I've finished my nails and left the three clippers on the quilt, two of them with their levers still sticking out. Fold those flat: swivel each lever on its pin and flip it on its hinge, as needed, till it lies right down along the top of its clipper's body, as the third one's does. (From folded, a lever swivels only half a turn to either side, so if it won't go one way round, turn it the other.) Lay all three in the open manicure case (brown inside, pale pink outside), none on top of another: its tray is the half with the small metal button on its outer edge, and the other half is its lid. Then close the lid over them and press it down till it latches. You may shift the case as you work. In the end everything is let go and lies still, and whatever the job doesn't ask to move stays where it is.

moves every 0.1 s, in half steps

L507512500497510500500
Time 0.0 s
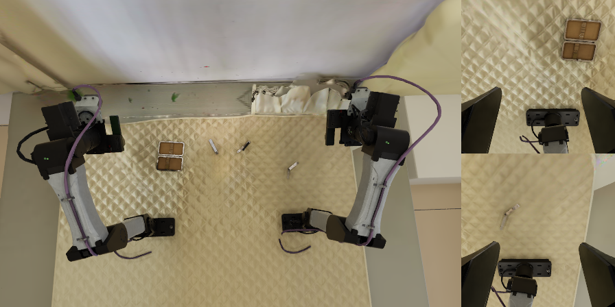C579 R585701300500589545600499503087 L407700295499589546600500502087

L514526501494518501500
L524544500490532500500
L535552503490546500500
L541554505492554501500
L544556507492560501500
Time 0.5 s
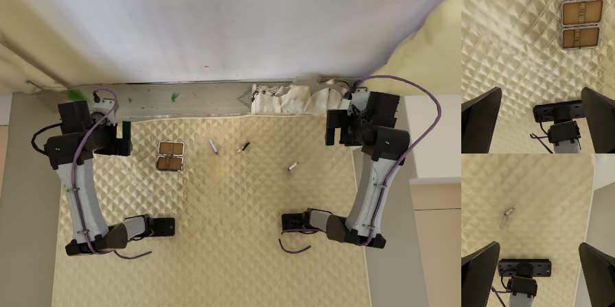C579 R585701300500589545600499503087 L411711294506593536599500484087

L544558507493562502494
L544558507493562502494
L543562509493562502493
L543562509492562504500
L543564509489562505495
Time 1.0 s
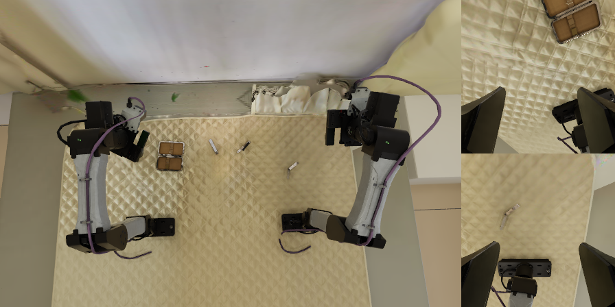C579 R585701300500589545600499503087 L418723295514596525587501451078

L543568509489562505500
L541570508488560506495
L541570505490560507500
L539570504491560509495
L538570503490560510500
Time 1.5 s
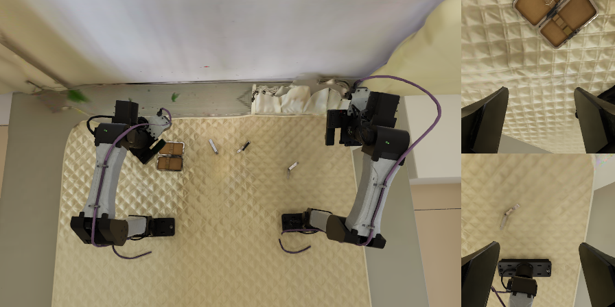C579 R585701300500589545600499503087 L426736295516598512564499423071

L533570502492560511495
L531570505492560514500
L529570501493558517495
L528570503494558518500
L526572502496558519500
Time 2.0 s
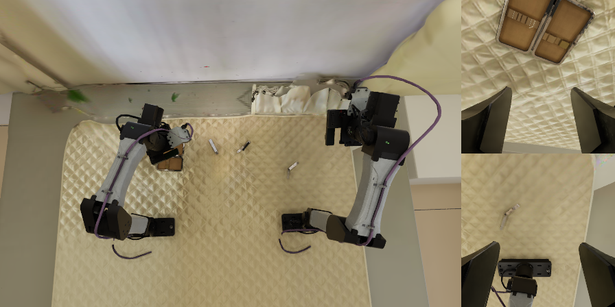C579 R585701300500589545600499503087 L434749296512599503533499406064

L525570503496558519500
L523570502496556519494
L522572504497554518494
L513574502498544516494
L507570500499534514500
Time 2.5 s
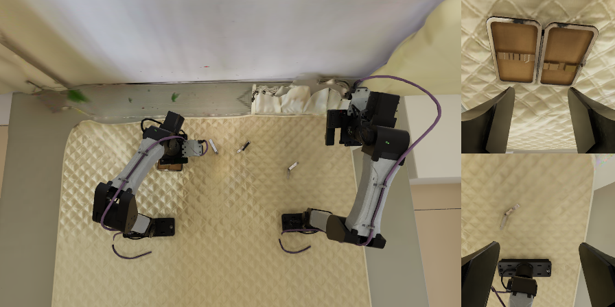C579 R585701300500589545600499503087 L439763296503600500504500400057

L500552503500522510500
L499544502500516507500
L497540500498510506500
L496540495496508505500
L494538491495508506500
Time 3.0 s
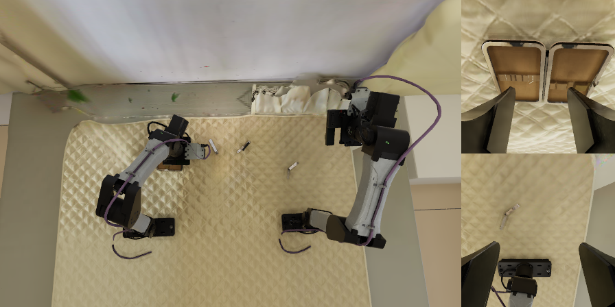C579 R585701300500589545600499503087 L440771298502600502498502400056

L494528491495506506500
L495524489495506506500
L495524489494506505500
L493528485494506505500
L493530485494506505500
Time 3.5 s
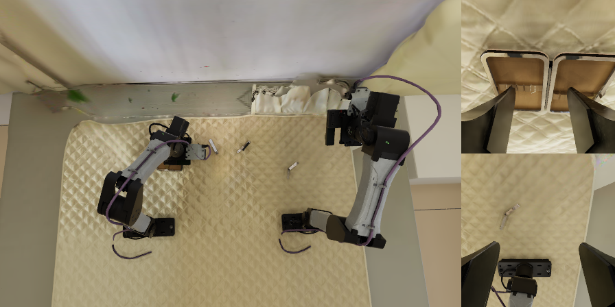C579 R585701300500589545600499503087 L440774299502600503497503400056

L495526484494506505500
L495520486494506505500
L495514486494506505500
L493514485492506507500
L493514482491506506500
L493514482491506506500
L493514482491506506500
L495514484491506506500
L495514484491506506500
L493514485494504505500
L495514486494504505500
L495514486494504505500
L493514485492504504460
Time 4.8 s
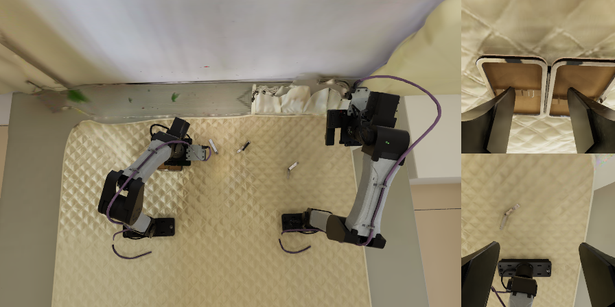C579 R585701300500589545600499503087 L440776298501600502497502400049

L493514485492504504460
L495512489495504504460
L497510500498504503481
L497512498498504503490
L498512496496502502490
L498512496496502502490
L498512496
L498512496
L498512496
L498512496
L498512496
L498512496
L498512496
L498512496
L498496496
L498482496
L504458495496500502490
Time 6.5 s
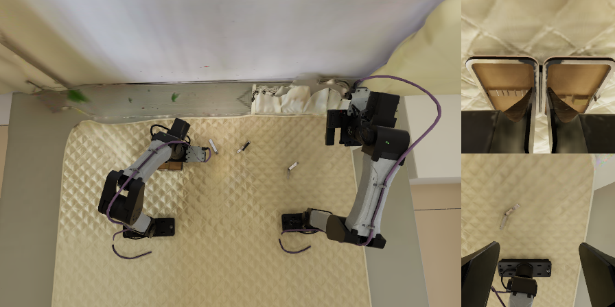C579 R585701300500589545600499503087 L440775297500600500496500400011

L510434493499496502490
L533426479497486500490
L551430458496474502490
L564444443495464504490
L569458436495454504490
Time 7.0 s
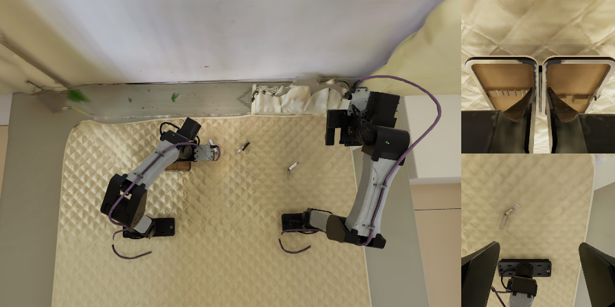C579 R585701300500589545600499503087 L450769295501600501503501400011

L554466443495454504490
L553472447495452504490
L556476447495450504490
L554480450495454504490
L556488447494452505490
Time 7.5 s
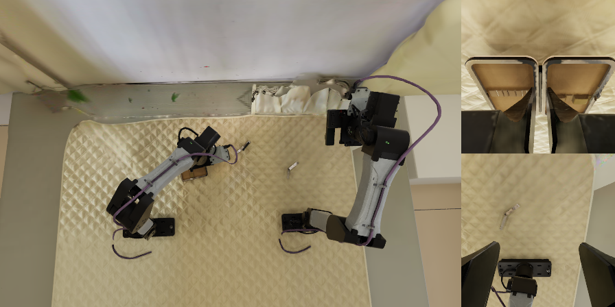C579 R585701300500589545600499503087 L464767287503600503525502403011

L557492445491448506490
L552492449492452507490
L557490450492452507490
L561490448492450507490
L553490452492454507490
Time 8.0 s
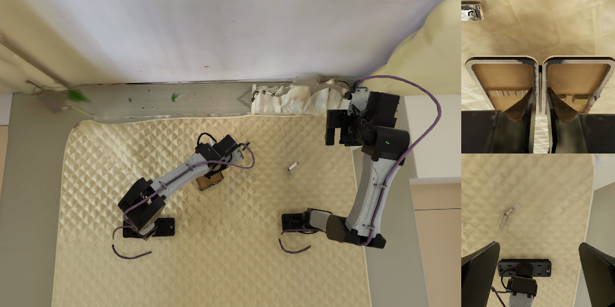C579 R585701300500589545600499503087 L478768279503600502547500412011

L550498452492454507490
L543502455492456507490
L534502460494462508490
L524510468494470508490
L514514478495478506490
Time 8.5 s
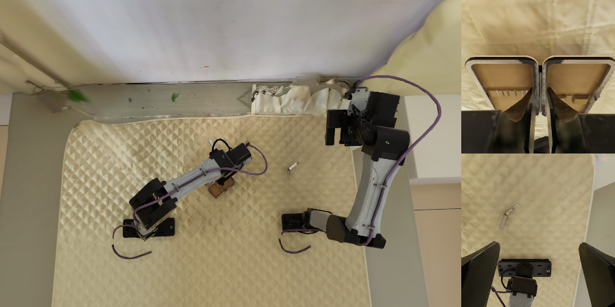C579 R585701300500589545600499503087 L487771273502600500563499422011

L509518487496482505490
L508512493498488503490
L506512495499492502490
L505512494499494502490
L502516494
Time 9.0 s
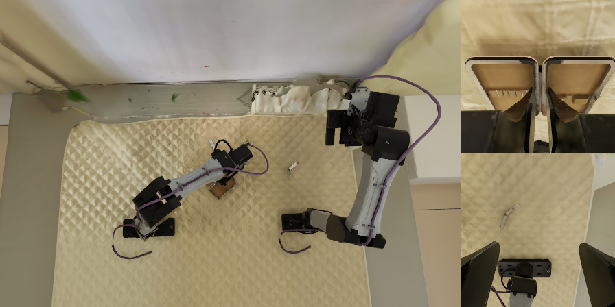C579 R585701300500589545600499503087 L488773273501600500567499426011

L499520492
L495518489496496505490
L494518488496496505490
L494518488496498505490
L494514488
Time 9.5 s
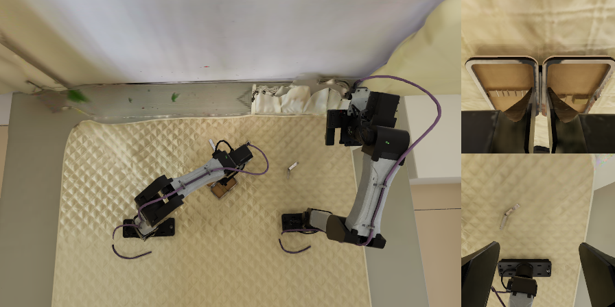C579 R585701300500589545600499503087 L489775273502600500567499426011

L494512488496498505490
L492512487496498505490
L491512486495498506490
L491512486495498506490
L491512486495496506490
L492512487496496505490
L492512487496496505490
L491512486495498506490
L491512486495498506490
L491512486495496506490
L491512486495496506490
L492512487495498506490
L491512486495498506490
L492512487496496505490
L492512487496496505490
L491512486495496506490
L491512486495498506490
L491512486495496506490
L491512486495496506490
L491512486495496506490
L491512486495498506490
L491512486495498506490
L492512487496498505490
L492512487496496505490
L492512487496496505520
L492512487496498505520
L492510487496498505517
L499510477490498500500
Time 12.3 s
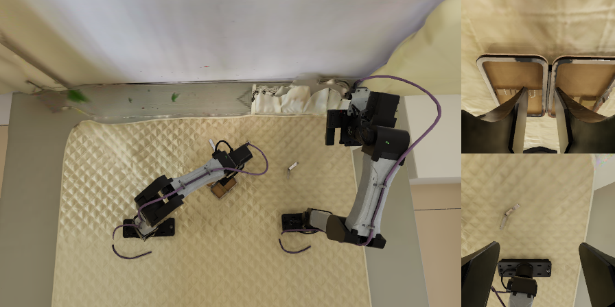C579 R585701300500589545600499503087 L487776274499600504567503426028

L500510476490498500500
L499510477490498500500
L499510477490498500500
L500510476490498500500
L500510476490498500500
L499510477490498500500
L499510477490498500500
L500510476490498500500
L500510476490498500500
L500510476490498500500
L500510476490498500500
L500494476490498500500
L499478477490498500500
L501450481490496500500
L503424482490494500500
L501412496491484499500
L492412507493474500500
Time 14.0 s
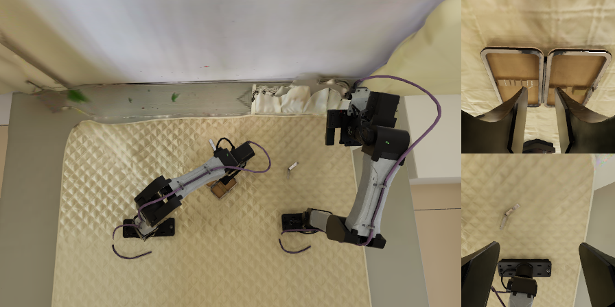C579 R585701300500589545600499503087 L490770275500600502570502428029

L480432517493460500500
L474446528494450501500
L474460536494444501500
L479468539494442501500
L483476540494440501508
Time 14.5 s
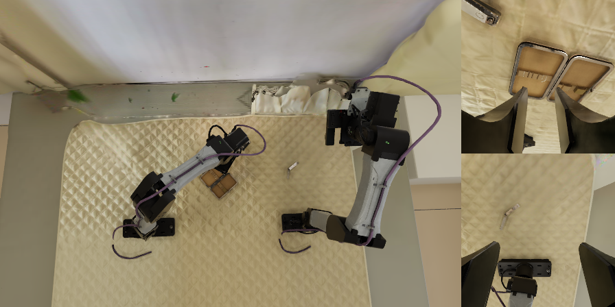C579 R585701300500589545600499503087 L488765283501600503587500451031

L482486539492440501508
L478492536490440503508
L481492536490440503500
L483490537490438503506
L485490538490438503500
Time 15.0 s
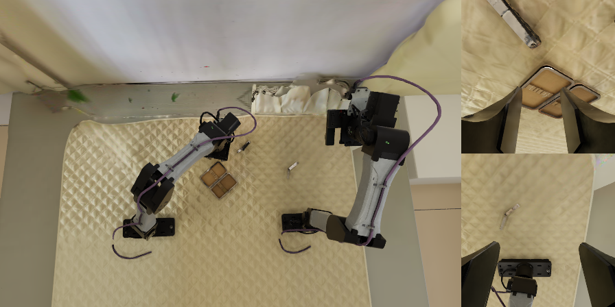C579 R585701300500589545600499503087 L485765294501600503599499485042

L483492537490438503505
L483492537490438503500
L481492536490438503506
L482492539492438501500
L481494536492440501506
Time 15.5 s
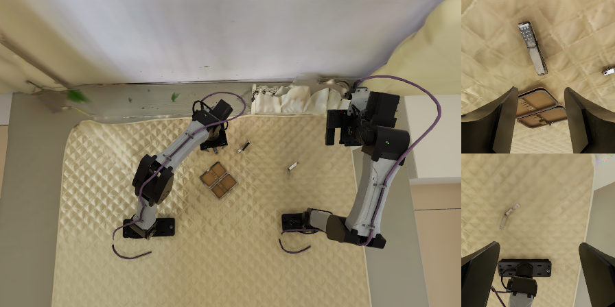C579 R585701300500589545600499503087 L483766304501600504598498522051

L482498534492444501500
L486514522490454503506
L488528513489464502500
L490536503492476501505
L494534501493484500500
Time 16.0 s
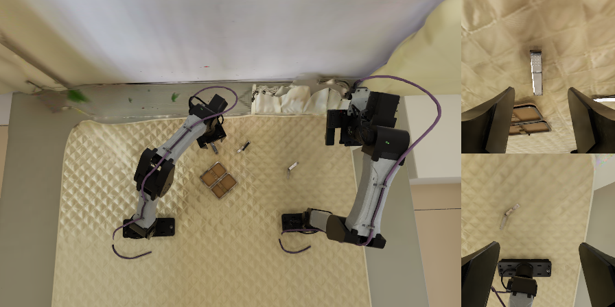C579 R585701300500589545600499503087 L481771309500600501590500543058

L497532500496490499500
L497530500496492499500
L497524500496494499500
L497522498496494499500
L496520499497494498500
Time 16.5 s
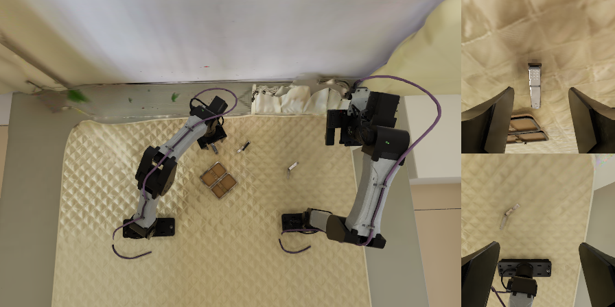C579 R585701300500589545600499503087 L482775309500600501589500545059

L495522496496496499500
L495524496496496499500
L496520499496496499500
L495516496496496499500
L494516495496496499500
L493516492494496501500
L495516494493496500500
L495516494493496500500
L495514494494496501500
L492514494494496501500
L492516494494496501500
L495512494493496500500
L495508494493496500500
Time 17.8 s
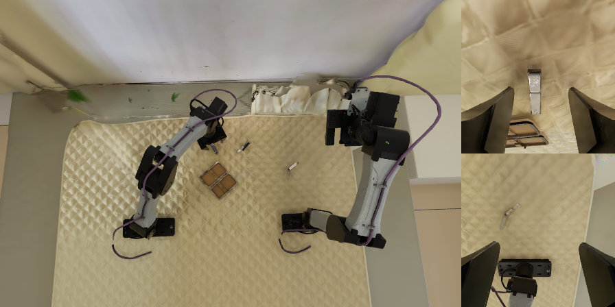C579 R585701300500589545600499503087 L482777309500600501589499545059

L495508494494496501460
L494508495494496501460
L495508496496496499460
L495508496496496499479
L495508496496496499487
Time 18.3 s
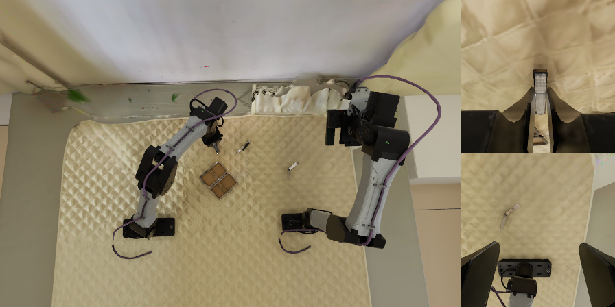C579 R585701300500589545600499503087 L482777309501600501589499545012

L494508495494496501489
L494508495494496501489
L494508495494496501489
L494508495494496501490
L494508495494496501490
L494508495494496501490
L494508495
L494508495
L494508495
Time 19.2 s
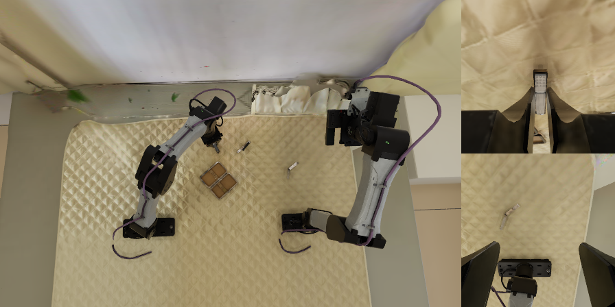C579 R585701300500589545600499503087 L482777310502600501588498547012

L494506495
L494506495
L494506495
L494492495
L494476495
L495448494498502503490
L497418490498504503490
L501404481499514502490
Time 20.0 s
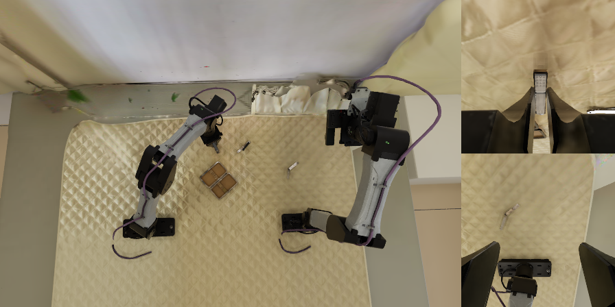C579 R585701300500589545600499503087 L482774310501600499588500547012

L507400470502524501490
L509416450500538500490
L516422435503550500490
L525424429505560496490
L524426426506564495490
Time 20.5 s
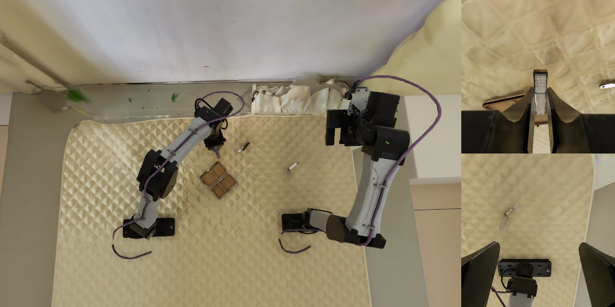C579 R585701300500589545600499503087 L485769302499600496596502529012

L520434428506566495490
L516440430505566496490
L516442430506566495490
L520442433508566493490
L521442434508566493490
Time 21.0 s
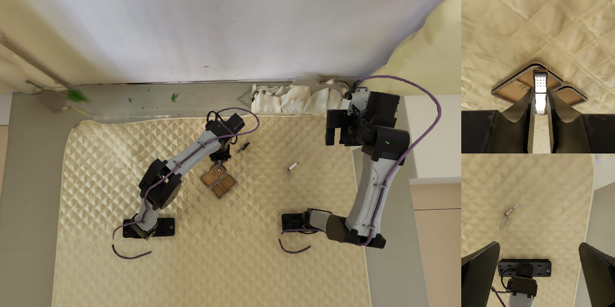C579 R585701300500589545600499503087 L489768288497600495600503493012

L523442438509566491490
L524444440509566491490
L522446439507566490490
L522446442508564489490
L522446442508564489490
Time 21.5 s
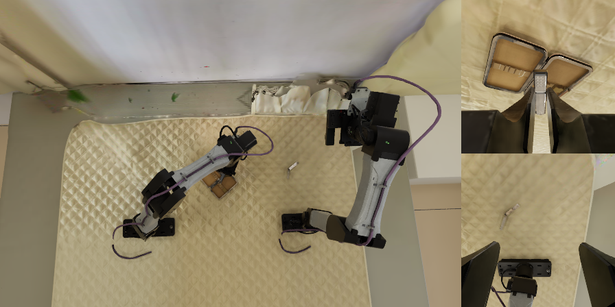C579 R585701300500589545600499503087 L493766276495600495591502458012

L524448443508564489490
L526450444508564489490
L523462452507556488490
L517472460507550488490
L514484478508536486490
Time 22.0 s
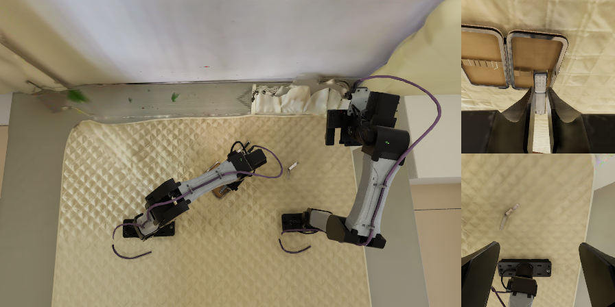C579 R585701300500589545600499503087 L495768265493600495574502433012

L514488491509524484490
L517486500509518484490
L520482503509514484490
L520474503509514484490
L516478502509512487490
